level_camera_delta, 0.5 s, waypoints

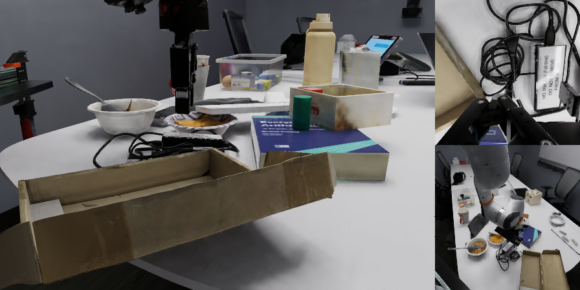R -54 116 592, -3 100 1, 3 -1 100, 57. Camera 210, 0 30 96, 100 0 0

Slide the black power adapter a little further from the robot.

R504434466500499496499
